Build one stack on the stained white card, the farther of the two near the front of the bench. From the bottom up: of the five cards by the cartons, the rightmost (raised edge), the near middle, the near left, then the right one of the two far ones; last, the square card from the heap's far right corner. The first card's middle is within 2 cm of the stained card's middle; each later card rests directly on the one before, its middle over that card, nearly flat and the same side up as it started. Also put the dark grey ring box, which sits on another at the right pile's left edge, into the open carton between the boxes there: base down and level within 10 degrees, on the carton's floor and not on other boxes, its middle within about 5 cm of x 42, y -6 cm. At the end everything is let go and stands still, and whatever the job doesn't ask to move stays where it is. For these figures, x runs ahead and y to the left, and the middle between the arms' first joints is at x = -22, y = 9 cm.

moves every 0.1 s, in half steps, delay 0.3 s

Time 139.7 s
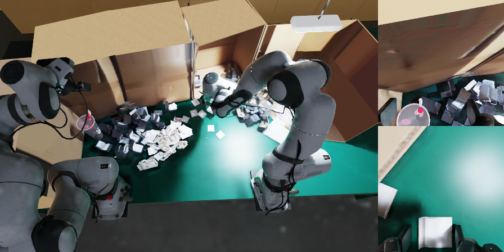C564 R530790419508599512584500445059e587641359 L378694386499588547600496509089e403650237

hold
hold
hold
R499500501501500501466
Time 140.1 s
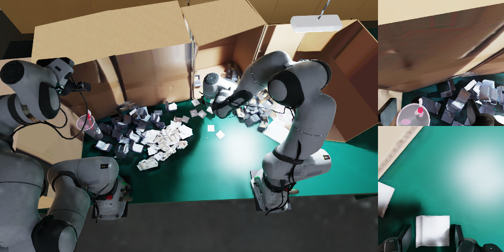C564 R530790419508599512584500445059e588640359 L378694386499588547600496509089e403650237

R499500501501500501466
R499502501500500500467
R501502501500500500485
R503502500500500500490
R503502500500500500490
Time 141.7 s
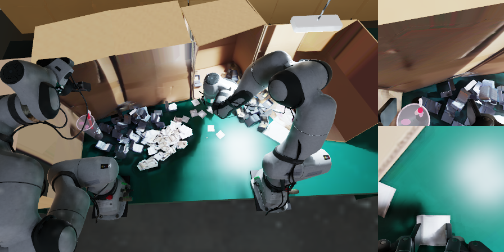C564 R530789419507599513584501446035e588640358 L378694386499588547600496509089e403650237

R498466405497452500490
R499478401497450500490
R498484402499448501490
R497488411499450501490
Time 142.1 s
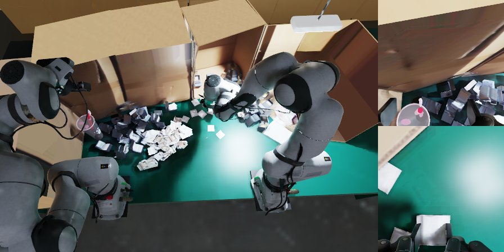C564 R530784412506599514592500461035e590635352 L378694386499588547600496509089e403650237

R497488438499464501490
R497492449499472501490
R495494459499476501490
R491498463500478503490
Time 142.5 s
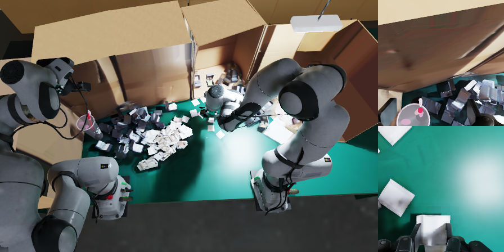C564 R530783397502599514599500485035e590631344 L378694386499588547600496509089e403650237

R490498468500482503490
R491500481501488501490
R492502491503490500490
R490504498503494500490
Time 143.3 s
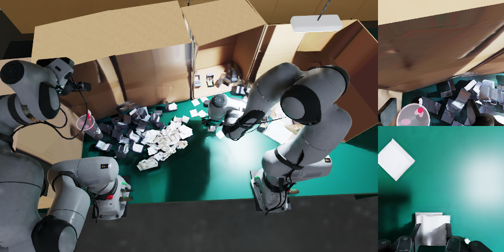C564 R531785387501599514600499501035e590630341 L378694386499588547600496509089e403650237

R479512503
R477512502
R476514500
R476512500
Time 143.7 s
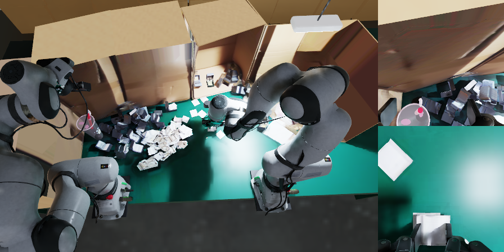C564 R532786387501599515600499501035e590630341 L378694386499588547600496509089e403650237

R476512500
R474512502
R474510502
R477510502
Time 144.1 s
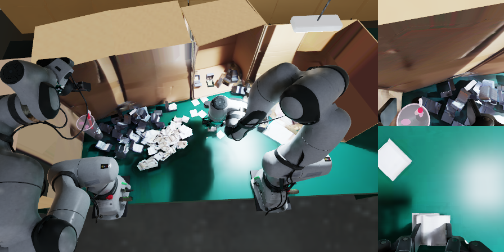C564 R532786387501599516600499501035e589630341 L378694386499588547600496509089e403650237

R481506506
R485504508
R493502507
R498500504
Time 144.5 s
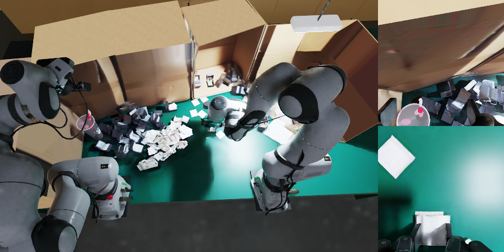C564 R531787386500599514600500501035e589631343 L378694386499588547600496509089e403650237

hold
R506496500
R506496500
R506496500
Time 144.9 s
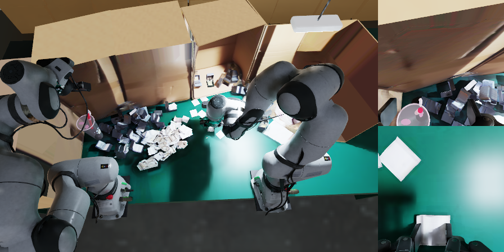C564 R529788387499599514600501501035e589632345 L378694386499588547600496509089e403650237

R506496500
R506496500
R506496500
R506496500
R504496499
R503496500
R503496500
R503496500
R503496500
R503496500
R503496500
R501496499
R501496499
R502498496
R502500496
R502500496
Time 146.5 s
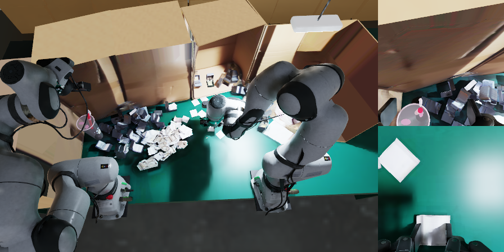C564 R529788388500599514600500501035e589632345 L378694386499588547600496509089e403650237

hold
hold
hold
hold
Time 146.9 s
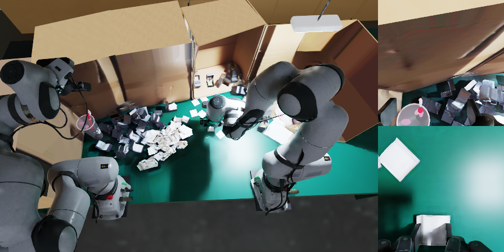C564 R529788387500599514600500502035e589631344 L378694386499588547600496509089e403650237

R500500500500500500514
R500500500500500500513
R500500500500500500513
hold
hold
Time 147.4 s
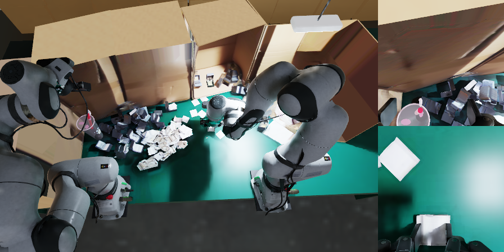C564 R529787387500599514600500502039e589631344 L378694386499588547600496509089e403650237

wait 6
R498486504500506500500
R497470508500510500500
R484460536500538500508
R476456565500560500508
R464462592500578500508
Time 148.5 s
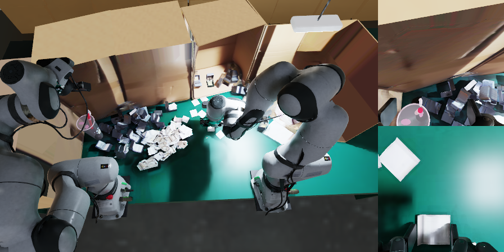C564 R529787387500599514600500500048e589631343 L378694386499588547600496509089e403650237

R451472607499588501500
R441492608497592503500
R435514604494592505500
R441544581490568507500
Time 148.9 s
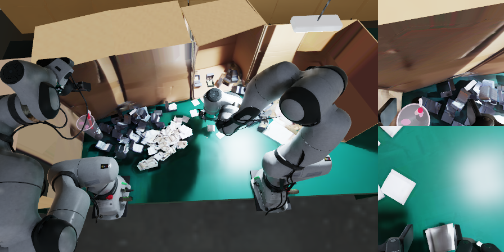C564 R527780396505599516596500472056e588630341 L378694386499588547600496509089e403650237

R452568560487542504500
R467570535487522504500
R478560520489512502500
R485544513490506501500
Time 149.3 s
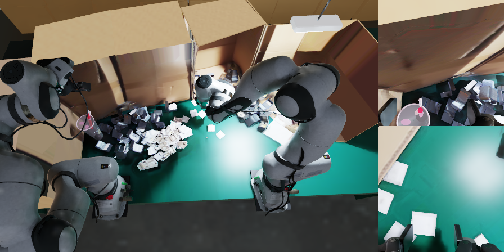C564 R521775410510598517577503437056e586632345 L378694386499588547600496509089e403650237

R487532512493504501500
R489526512494502500500
R491526511
R491528508
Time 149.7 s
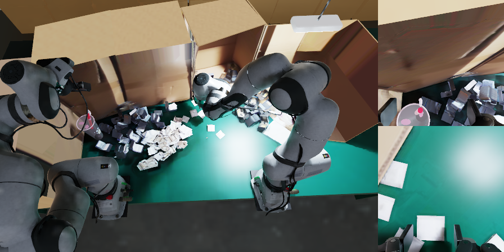C564 R519780412510599513573502432056e584636352 L378694386499588547600496509089e403650237

R493526504
R494520503
R497510500
hold
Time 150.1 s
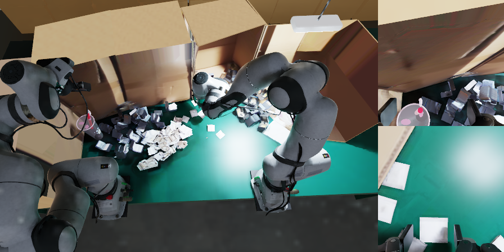C564 R518781413510599512573501431056e584638354 L378694386499588547600496509089e403650237

R503492500
R504490499
R504490499
R504492499
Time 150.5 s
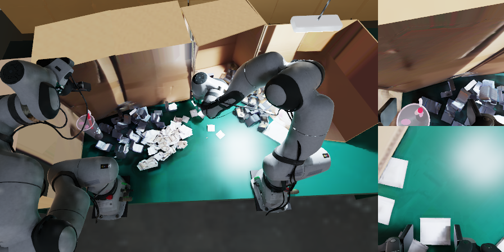C564 R517784413509599509572500431056e583640357 L378694386499588547600496509089e403650237

R506492500
R506492500
R506492500
R507492499
R506494497
R504498496
R505500493
R505502493
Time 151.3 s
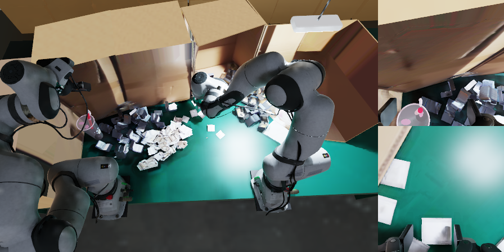C564 R517783414510599510572500431056e583640356 L378694386499588547600496509089e403650237

R503502494
hold
hold
hold
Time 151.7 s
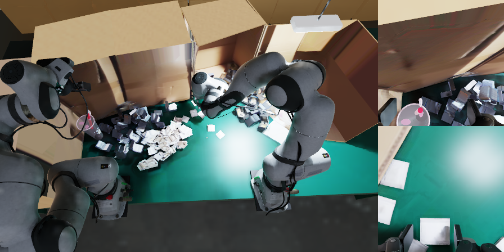C564 R518783413510599510573500431056e583639356 L378694386499588547600496509089e403650237

hold
R497506503
R496512501
R496518501
R496522501
R494526503
R493532504
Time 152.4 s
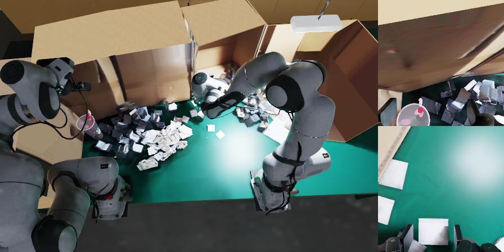C564 R518783413511599511573499432056e583639355 L378694386499588547600496509089e403650237

R491534502500506503500
R489534502498506504500
R487534501498506504500
R487532501497506503500
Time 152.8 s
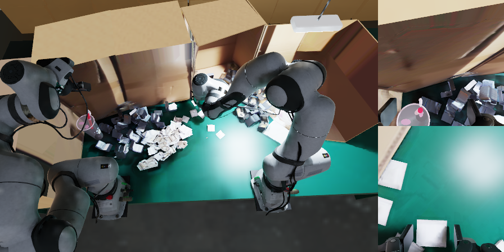C564 R519784413511599511574500433056e583639355 L378694386499588547600496509089e403650237

R489530502497506503500
R487528504497506503500
R487528504498506504500
R487528506498506504500
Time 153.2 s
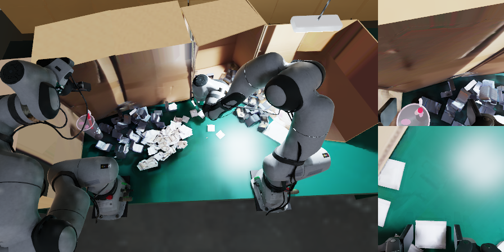C564 R519785413511599511574500433056e583639356 L378694386499588547600496509089e403650237

R486530505
R488528505
R488524505
R488520508
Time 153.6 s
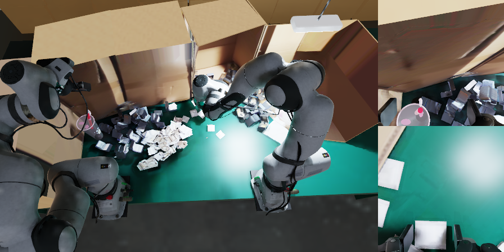C564 R519786413510599511573500432056e583640356 L378694386499588547600496509089e403650237

R488516508
R488514508
R488514508
R488514508
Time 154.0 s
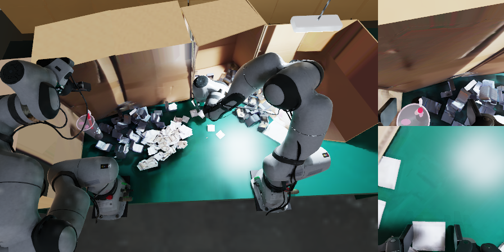C564 R519788412510599511573500432056e583641357 L378694386499588547600496509089e403650237

R488514508
R488512508
R493508507
R496502504
hold
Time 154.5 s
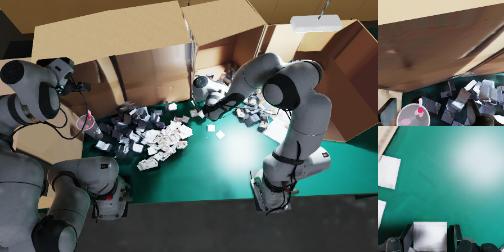C564 R518789412510599511572500431056e582642358 L378694386499588547600496509089e403650237

R501496499
R503494497
R503494497
R503494497
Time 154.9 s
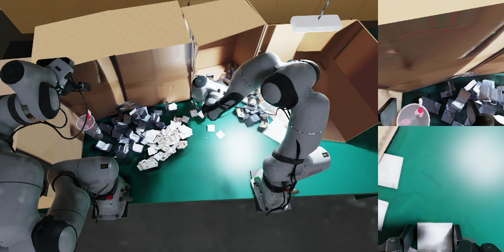C564 R517790413509599510572500431056e582643360 L378694386499588547600496509089e403650237

R503494497
R503494497
R504496499
R504496499
R504496499
R504496499
R504496499
R504496499
R504496499
R504496499
R504496496
R504498496
R504500496
R504500496
hold
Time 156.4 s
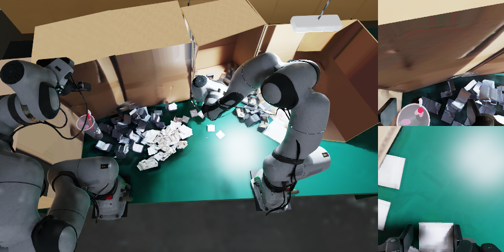C564 R517790414509599510572501431056e582643360 L378694386499588547600496509089e403650237

hold
hold
hold
hold
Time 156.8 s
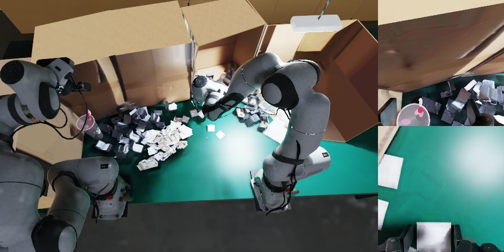C564 R518790413509599510572501431056e582642359 L378694386499588547600496509089e403650237

R500500500500500500470
R500500500500500500470
R500488497500500500471
R502476496500500500488
R505462487500486500487
R510450478500474500487
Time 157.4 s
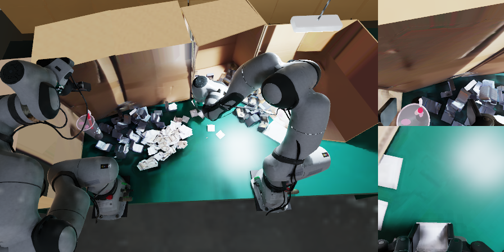C564 R518790413509599510572500431039e582642359 L378694386499588547600496509089e403650237

R519454464497460500490
R528460453497454500490
R531472445496450501490
R527480440497448503490
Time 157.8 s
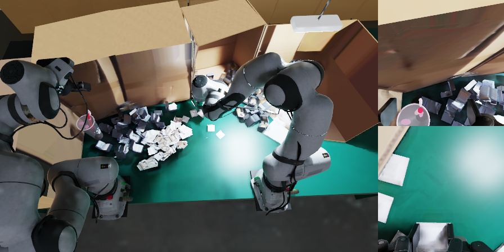C564 R518785412509599512577501437039e583640356 L378694386499588547600496509089e403650237

R526488439497448506490
R523492439497448506490
R523494442497448506490
R523494444498446504490
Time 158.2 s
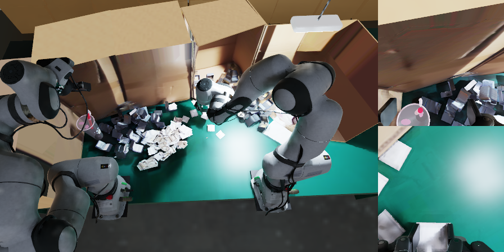C564 R522781405508599514591498458039e587634349 L378694386499588547600496509089e403650237

R519498450500452506490
R516498458500460506490
R510500467500468506490
R502496482500478506490
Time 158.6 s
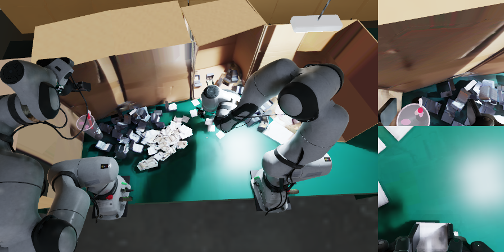C564 R527782396505599514599498484039e589631344 L378694386499588547600496509089e403650237

R495500494501486507490
R490504501503492506490
R490508504503496506490
R488510505501498507490
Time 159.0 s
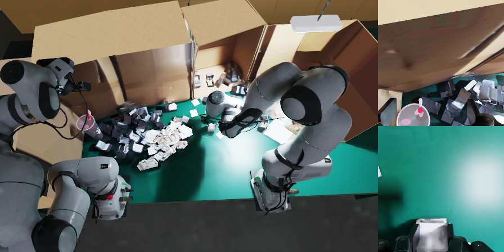C564 R530784389503599513600497499039e590630341 L378694386499588547600496509089e403650237

R484512503501500507490
R479512503500500508490
R477514502500500508490
R474516502498500507490
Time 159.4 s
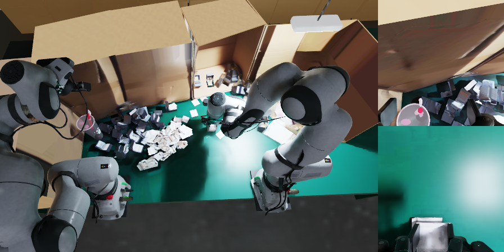C564 R532784389503599514600497501039e590630341 L378694386499588547600496509089e403650237

R474516502497500508490
R473518500497500508490
R473516500497500508490
R473516500497500508490
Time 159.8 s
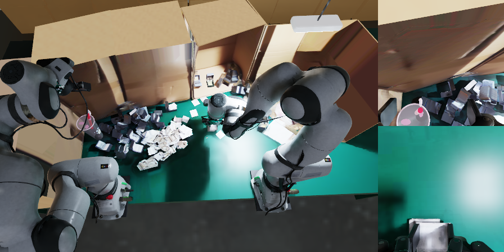C564 R533785389503599516600496502039e590630341 L378694386499588547600496509089e403650237

R472514501495500510490
R472514501495500510490
R474512502495500507490
R481510503
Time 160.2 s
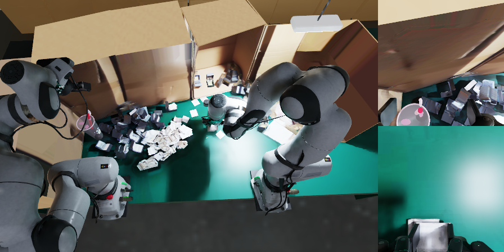C564 R533785389503599516600497502039e590630341 L378694386499588547600496509089e403650237

R484506506
R490500507
R497498506
R501496504
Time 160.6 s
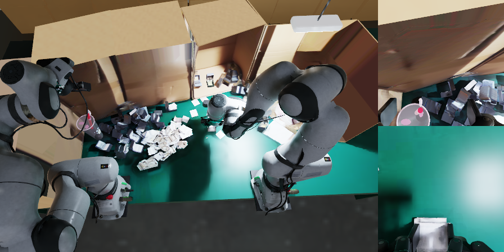C564 R530787389500599514600500502039e589631344 L378694386499588547600496509089e403650237

R504496502
R506496500
R506496500
R506496500
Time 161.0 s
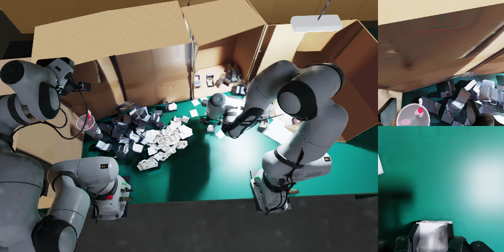C564 R529787390499599514600500502039e589632345 L378694386499588547600496509089e403650237

R506496500
R506496500
R506496500
R506496500
R506496500
R506496500
R506496500
R504496499
R503496500
R503496500
R503496500
hold
R502500496
R502500496
R502502496
hold
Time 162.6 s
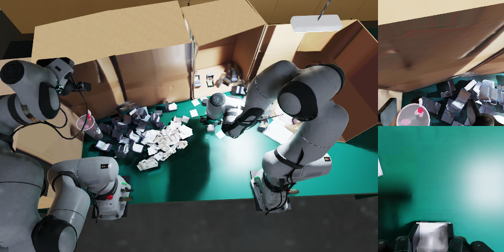C564 R529787390500599514600500502039e589632345 L378694386499588547600496509089e403650237

hold
hold
hold
R499500501501500501514
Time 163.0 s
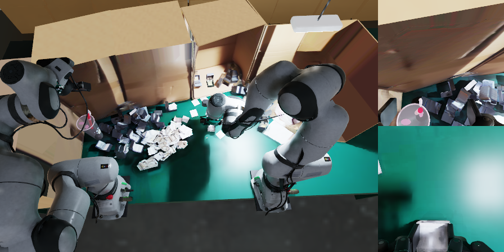C564 R529787389500599514600500502039e589631345 L378694386499588547600496509089e403650237

R499500501501500501513
R499500501500500500513
R499500501500502500505
hold
hold
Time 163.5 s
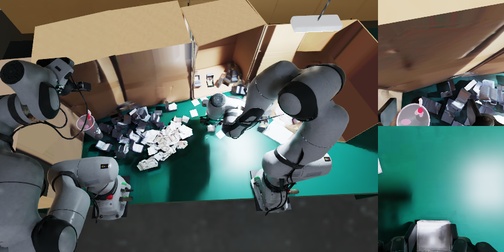C564 R529787389500599514600500502050e589631345 L378694386499588547600496509089e403650237

hold
hold
hold
hold
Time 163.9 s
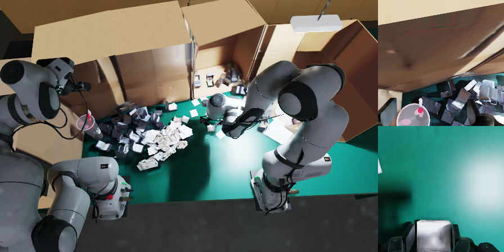C564 R529787389500599514600500502052e589631344 L378694386499588547600496509089e403650237

hold
R499486501
R497474503
R478466520499492501500
R461460535500484500500
R439466558499476499500
R418474574499470499500
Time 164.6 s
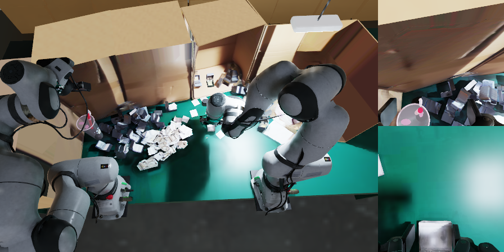C564 R528785390499599515600500501052e589631344 L378694386499588547600496509089e403650237

R402486583494468500500
R390500584490466501500
R393524573486470502500
R396544561484474503500
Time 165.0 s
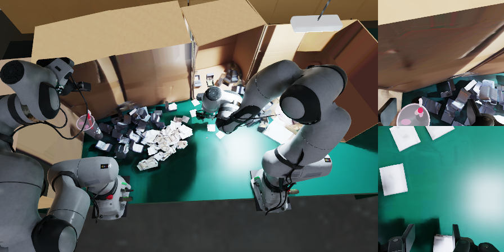C564 R522778399499598519599498512052e589631343 L378694386499588547600496509089e403650237

R420558543484482503500
R440564530487488504500
R464556519490492501500
R477544510493494501500
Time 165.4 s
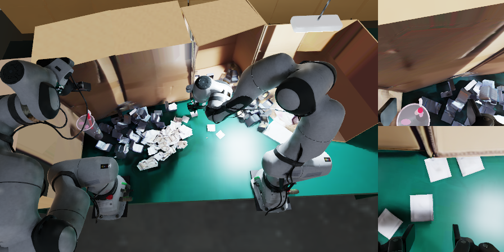C564 R510776409497598518597498525052e588635351 L378694386499588547600496509089e403650237

R483532508494494500500
R486524505496494498500
R487522504496494498500
R490522504496494498500
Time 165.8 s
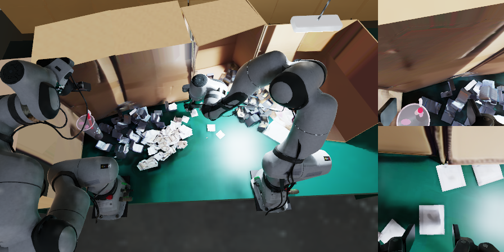C564 R505780412496599516596500527052e586640358 L378694386499588547600496509089e403650237

R490522504494496500500
R491520502
R494514503
R496506501
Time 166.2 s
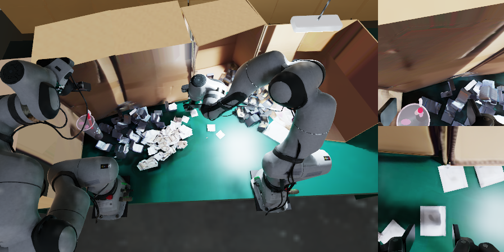C564 R505781412496599515596499529052e586641359 L378694386499588547600496509089e403650237

hold
R501494499
R504492499
R503492497
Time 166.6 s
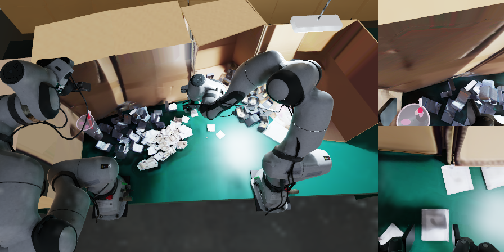C564 R503784413496599513595501530052e586644362 L378694386499588547600496509089e403650237

R503492497
R504498499
R504504499
R503510500
R503512500
R503518500
R501522499
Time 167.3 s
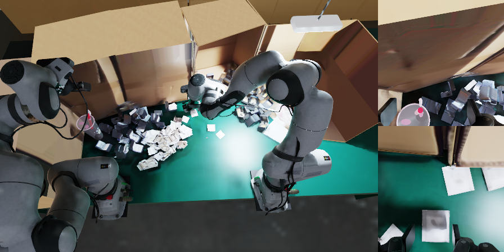C564 R503784413496599513595500530052e585644362 L378694386499588547600496509089e403650237

R499524499
R497524497
R496522498
R494518500498504504500
